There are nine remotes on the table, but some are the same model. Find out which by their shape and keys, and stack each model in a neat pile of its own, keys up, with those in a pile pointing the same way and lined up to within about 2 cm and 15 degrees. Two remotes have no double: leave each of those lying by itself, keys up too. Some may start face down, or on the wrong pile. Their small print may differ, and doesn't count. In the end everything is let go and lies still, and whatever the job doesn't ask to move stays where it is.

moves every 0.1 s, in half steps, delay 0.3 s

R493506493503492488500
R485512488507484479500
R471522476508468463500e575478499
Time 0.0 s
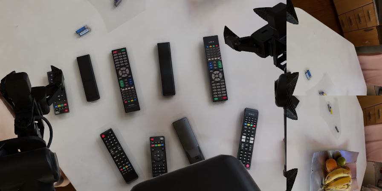C581 R566757351457560568585502552095e592713224 L428753314484558580598505517095e458715183

R465528470510458451500e593470511
R460532461509450443500
R456534461509448443500
R454532462508444447500
R454530464508442447500
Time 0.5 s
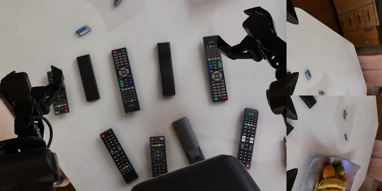C581 R561761347461567562568475569094e604709225 L428753314484558580598505517095e458715183

R458528467506442448500
R456530467504440450500
R459528471504438452500
R457528471501438454500
R459524473501438456500
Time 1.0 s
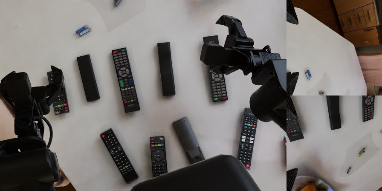C581 R550769337468581549509451587094e617702238 L428753314484558580598505517095e458715183

R457524475501436460500
R460524477498434462500
R462524477496434463500
R460522481496434467500
R456524481494434469500
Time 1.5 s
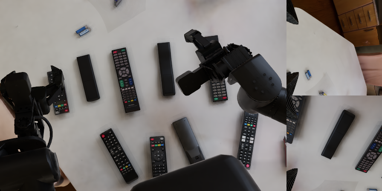C581 R537778326480593531437463569094e616696256 L428753314484558580598505517095e458715183

R456524481491434471500
R454522481491434473500
R457522485490442479500
R459522487490448483500
R472520495491464487500
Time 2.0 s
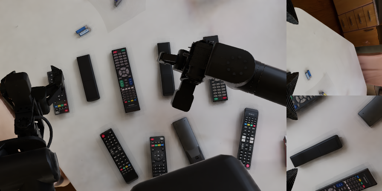C581 R529785318491598516404487525094e607694270 L428753314484558580598505517095e458715183

R476518499495476493500
R488510501498488498500
R496502502
hold
hold
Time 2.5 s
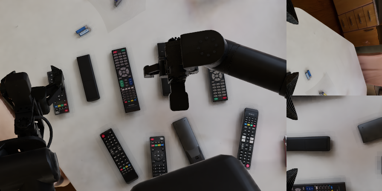C581 R522790315499600506400499491094e593692279 L428753314484558580598505517095e458715183

hold
R502522504498500500479
R503544508498502500479
R503554508498502498471
R500554504500500498480 Le471494493
R498542502500500500481 Le465492492
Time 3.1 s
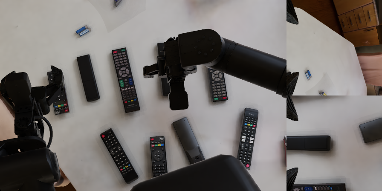C581 R522793316499600506400499490087e591692280 L428753314484558580598505517095e457715183

R500532500498500500488 L496502498
R502516500500500500460
R500506500500500500460
R498500498500500500460 Le468492494
R500500498500500500460 Le466492494
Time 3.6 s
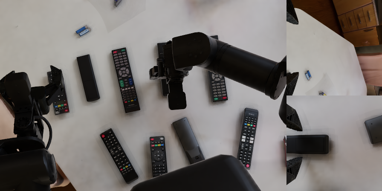C581 R522804317499600505400500490052e584694280 L427753314483558580598505516095e454714182

R500476498498502502460 L498500498498502502500
R498450498498504502460 L506498499498504500500
R490410499492518519490 L527488491494520501500
R481388494484528536490 L546482483488534503500
R489392495475538545490 L555474478487546505500
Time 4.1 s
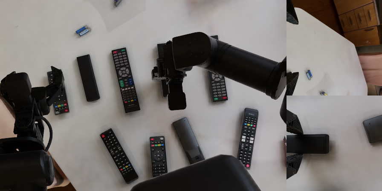C581 R522801316499600505400500491040e587694279 L428754314484559580599505516095e449713181

R487404490468540549490 L565468475490556503500e390450497
R487414486464540550490 L566470471492558501500e390440495
R486420484460538550490 L564472471496558502500
R486426482456534549490 L566472473500558498500
R484428484452532549490 L568474472505558495500
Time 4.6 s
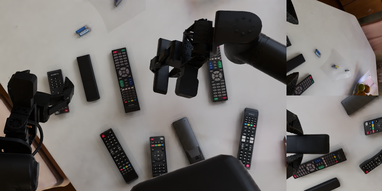C581 R514773312458590486411462527040e605691275 L444748308517566573596505473095e431704180

R486430484448528546490 L564476473509554493500
R484430482446524546490 L562480473511552491500
R480432480445520544490 L563478475518550488500
R478432477444516546490 L563478477520548484500
R477430477444510546490 L567480480522544480500
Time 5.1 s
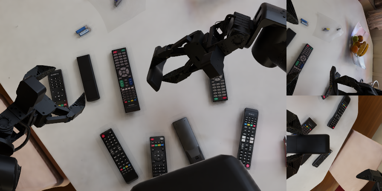C581 R509752307419551470445451567040e610693269 L463740301556559558569505428095e416694181

R477432475444506546490 L568476488527540477500
R477434477450502545490 L573480494525532475500
R480442478457500539490 L572484504523524477500
R486462486475500525490 L559492513514514484500
R493482493488500513490 L544498521507504491500
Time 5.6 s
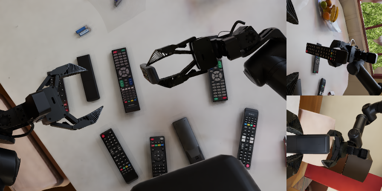C581 R504735302406502465465471589040e604700264 L480735295583539540538514408095e417696184

R500492500495502505490 L520494516503498494500
L503490510500496496500
L491492509
R500496504 L491492507
R500496504 L491492507
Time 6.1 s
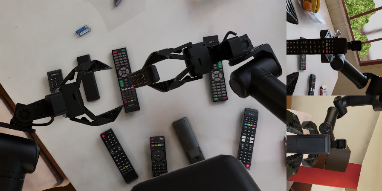C581 R502728299408482466469481593040e598704260 L493735296590529533529520406095e424703191

L491492507
L495494505
L498496504
hold
hold
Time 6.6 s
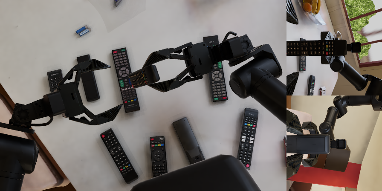C581 R502728300408481466470481593040e598704260 L492735297589528535530519407095e423702190

hold
hold
L517506506500500498479
L537512512500502496479
L549514514500502496471
L548514516500500498480
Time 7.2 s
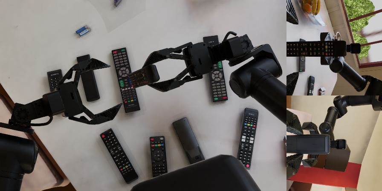C581 R502728300408481466470481593040e598704260 L492735298589528535531519407094e424702191

L539510515500500500481
L529508509498500500488
L513504508500500500460
L506504503500500500460
L502500500500500500460
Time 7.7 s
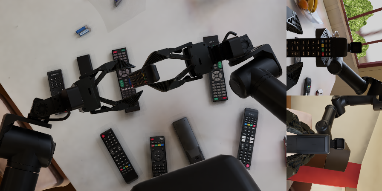C581 R502728300408481466470481593040e598704260 L503737301590526535531519407057e429706195

L502500500500500500460
R500498500500500500523 L502500500500500500460
R500498500500500500523 L502498500500500500460
R523506507500498498533 L491500493500500504490
R547516516500498496522 L479502488501502506490
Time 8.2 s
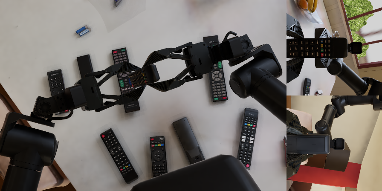C581 R502728300408481466470481593041e598704260 L503738302590526535531519407041e429706195

R567530532504500484532 L472526466511506527490
R576538537505500472524 L472548448518512548490
R574542537506500464517 L481558437519520559490
R563540532506500464507 L489562436519526561490
R553538526506498464500 L495562439517530560490
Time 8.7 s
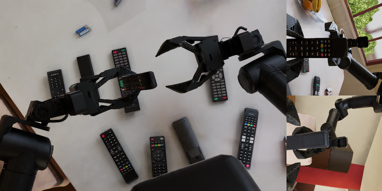C581 R513732304407491465467483593087e602701262 L498743296585541534522531407041e425703193

R550540522506498464500 L497562441515532560490
R548538520506498464500 L501560444513536558490
R546540519506498464500 L503560444509540557490
R546540519508498463500 L501562444506542555490
R546538519506500462500 L504562448502544555490
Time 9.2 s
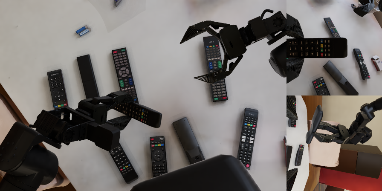C581 R525741311408519465462489592094e613694265 L495759283561576525480545413041e418698190

R548538518506500464500 L504566448498546554490
R548540518506498464500 L504566448496546552490
R543536515506498468500 L501566454493542543490
R537530514507500473500 L503564460490538537490
R525522507504500482500 L496552479493524525490
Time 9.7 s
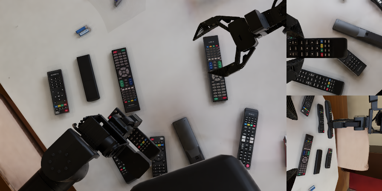C581 R536752316419549466460497592094e620686268 L493777269521597511430523432041e422701199

R516512502501500490500 L501542490496512514490
R508508499 L496524496497504506490
R506504497 L500508496
R504504496
R502504496
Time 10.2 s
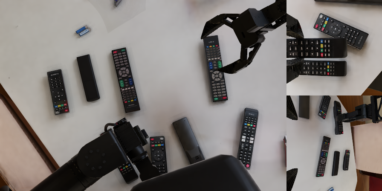C581 R542757319428562469460500592094e623682269 L493790262499600503414501449041e429705207

R502506496
R502506496
R502504498
hold
hold
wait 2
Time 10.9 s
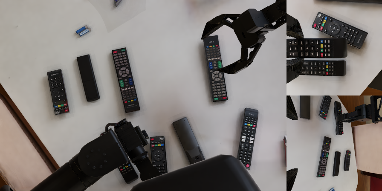C581 R543758318429563469460500592094e623682269 L493790261499600502414500450041e429705207

L483504492
L466508482
L451514472
L449520468500502502490
L459528473
L472532479
L486530486
L491526491
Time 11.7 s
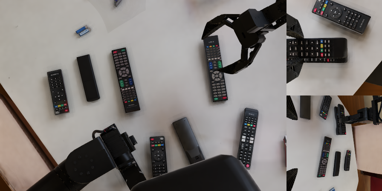C581 R543758318429563469460500592094e623682269 L484793257499600503413500450041e424702203

L499514494500500500525
L501506494500500500525
L501504494500500500523
L500504496500500500510
L500504496
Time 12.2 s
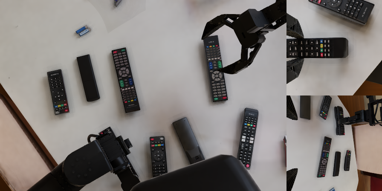C581 R543758318429563468460500592094e623682269 L481799256498600503413500450048e423702201

L500502496
hold
hold
hold
L498472504
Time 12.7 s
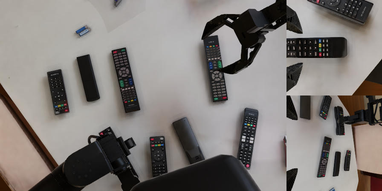C581 R543758318429563468460500592094e623682269 L481799255498600503413500450064e422701202

L497444508
L477436556498508500510
L458442598496514498510
L437464642502516500528
L434484649506518503523
L436496650508516503517
L436500648508516503507
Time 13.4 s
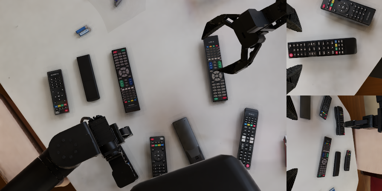C581 R543758318429563468460500592094e623682269 L477788265500600499410500457074e420698209

L442502632510514503500
L448502621511512505500
L464510580507508505500
L478514552506504503500
L489510523
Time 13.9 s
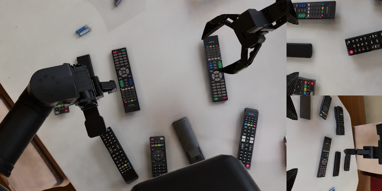C581 R543758318429563468460500592094e623682269 L463789299499600506404501471095e424691232

L495502507
hold
hold
hold
L500520504498502500484
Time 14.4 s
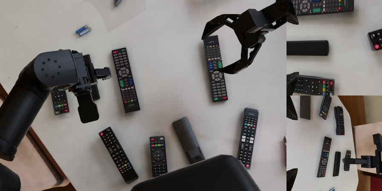C581 R543758318429563468460500592094e623682269 L459791308498600509403500474094e428689239

L499542506496502500484
L498552504496500502474
L496552504498500502481
L498542504498500500478
L498530502500498502485
L496514502500498502460
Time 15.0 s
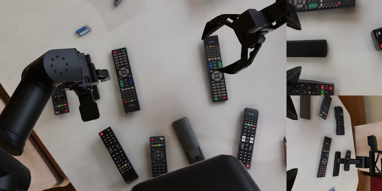C581 R543758318429563468460500592094e623682269 L459799309498600508403500475074e433690243

L500506498500500500460
L498502500500500500460
L500500500500500500460
L500476500500500498460
R498500498498502500500 L502452500500500498460
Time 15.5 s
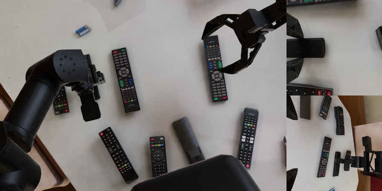C581 R543758318429563468460500592094e623682269 L459804309498600507403500475042e436690244

R491494495487510505500 L514418504510500485490
R483488492477516507500 L528396503517500472490
R473482489461524509500 L535392494525498461490
R463474486450530514500 L552394490530498449490
R458472483444528516500 L559404479533500443490
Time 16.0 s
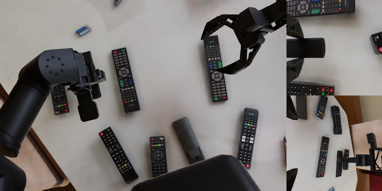C581 R541757318426559468465508594094e623683269 L462790309508599512404511475042e427688237

R456472481438526513500 L559410477533500443490
R453468484436524513500 L562418471531498445490
R453464484434520514500 L562420469531498445490
R451464486434516514500 L563424463531500445490
R449462488434514512500 L563426461529500445490
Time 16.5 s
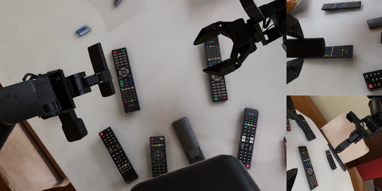C581 R532750314413534465484548586094e619686268 L476767307549579537420557483042e410685216

R443460487432508512500 L565426459528500447490
R441460485432504514500 L565426459528498447490
R431462484442500511500 L557438460521500454490
R428466479451498508500 L551450464516500464490
R438472483471498507500 L531466479511500479490
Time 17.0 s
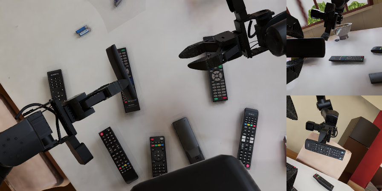C581 R519740309406498465483591538094e609692271 L494743299579527555463593508042e407685198

R451486486490500503500 L516486488503500492490
R476492495 L504494498
R493496495 L502496500
hold
hold
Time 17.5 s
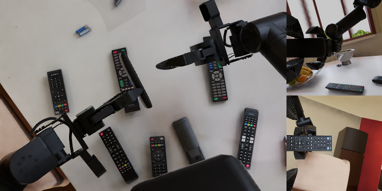C581 R506735305407486466480596517094e599695273 L501736294582509556479596516042e409688194

hold
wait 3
R482496496498504502481
R465492490496506502481
R456490481496504504472
R454490481498502502481
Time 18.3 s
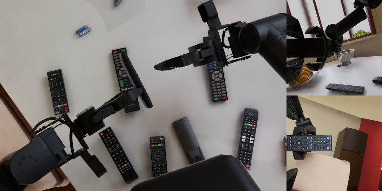C581 R505735305407486467479597516093e599696273 L501735294582509556479596516042e409688194

R462492483498502502481
R471492489500500502488
R485498494500500500460
R492496497500500500460
R498496500500500502460
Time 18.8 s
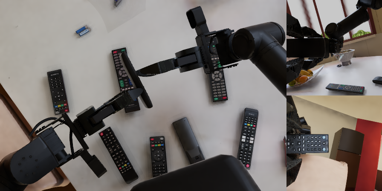C581 R496733302406484470479597515061e597699269 L501735294582509556479596516042e409688194

R500498498500500502460 L500498498
R500498498500500500460 L500498498500500498523
R498498498500500500460 L500498498500500498523
R511506505502500498490 L479498489496500500533
R525514509503500494490 L456502479492500499521
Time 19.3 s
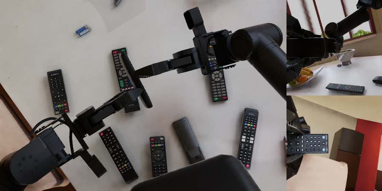C581 R494733301406484470479597515043e597700269 L501735294582509556479596516043e408688193

R540546517514504469490 L429512486468500498530
R548570520522506448490 L418520496446498496522
R548574520527508443490 L415520522440496497516
R541576515527508441490 L426524534436494497507
R535576510525506442490 L435520543436490499500
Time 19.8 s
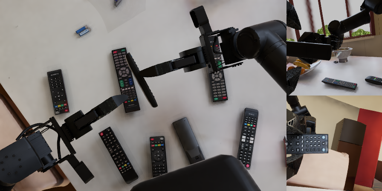C581 R499740303404501471494598521043e601698268 L492737291583516554482598498083e405683193

R533572512525506444490 L439522541436490499500
R531570512525506444490 L443522540438488499500
R525568509524504446490 L443524540439484501500
R521570507524504446490 L445524540439482501500
R519570506522506446490 L445524540439480503500
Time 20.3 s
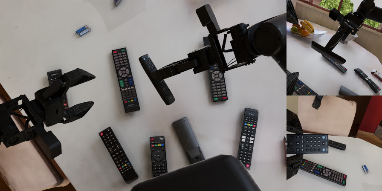C581 R510761308419557484547578542043e608698264 L475743298580543542488580441095e403679202

R517572506522506446490 L445524542439476505500
R517574506522506446490e450520496 L443522544439476507500
R516572504520504450490e452516500 L447520540445476508500
R520572502518502452490 L451514541451476506500
R510554503514504467490 L464510528465484506500
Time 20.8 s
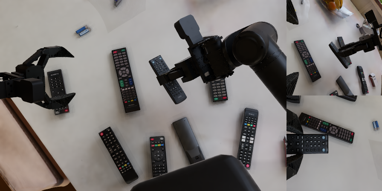C581 R519783312464593508582528550043e597704260 L459752307572567521503527404095e405679214

R498540496506502483490 L477504522479490504500
R504522500503500492490 L489502511492494503500
R500508500 L495500505
hold
hold
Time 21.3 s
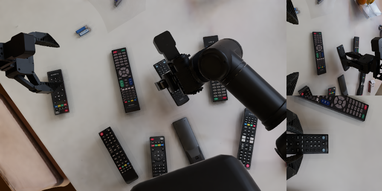C581 R523796313488598517587501550043e588707260 L451754313567574511515501401095e409679224

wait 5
R502518500
R502536498500502498490
R505540495
R499532494
R496518498500500500524
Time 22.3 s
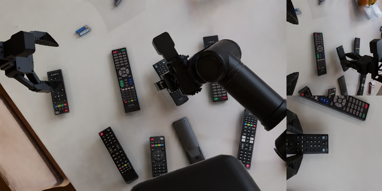C581 R523798313489598518587501550043e588707260 L451754313566574511516500401095e409679224

R498508498500500500524
R501506494498498500522
R498502496500500500510
hold
hold
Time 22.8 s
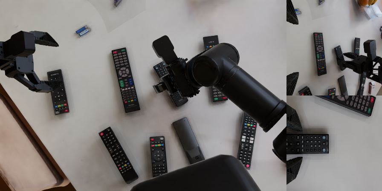C581 R523804313490598518587500549060e587707260 L451754313566574511516500401095e409679224

hold
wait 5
R510478503498502498500
R519454506496504498500
R552454538491516495510
R591466565483528492510
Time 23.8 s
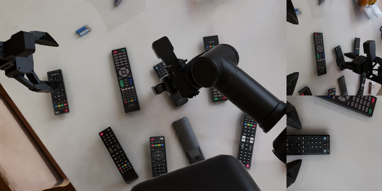C581 R524802312491598518587499549066e587706261 L451754313566574511516500401095e409679224

R611472587483534492526
R612472592483536492522
R603472581485532494516e513442576
R588468575488528499507e516438572
R572480557492520497500
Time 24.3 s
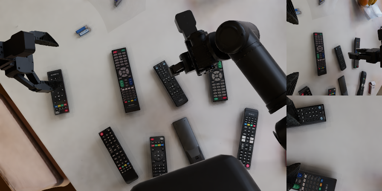C581 R544795325500600505596499529087e588701269 L451754313566574511516500401095e409679224

R548488538496514500500
R520494514
R511496505
hold
hold
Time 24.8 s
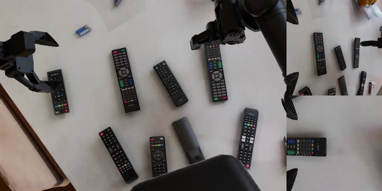C581 R558791336500600498599500514094e589692281 L451754313566574511516500401095e409679224

R502520500498500500485
R502540500498500500485
R502548498500500498476
R500548498500500500483
R500540496498500500481
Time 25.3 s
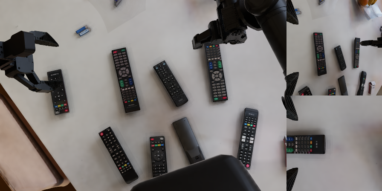C581 R559793337500600497599501513089e588691282 L451754313566574511516500401095e409679224

R500526500500498498487
R496512502500498498460
R498506500500500500460
R498500502500500500460
R500498500500500500460
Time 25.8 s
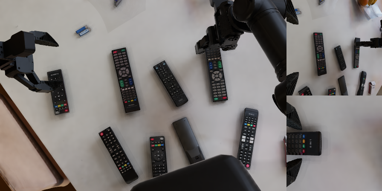C581 R559803336500600497599500513058e583690284 L451754313566574511516500401095e409679224

R502476498502496502460
R504456496504494504460
R521444492509474513490
R530440481514454520490
R537452476518440516490
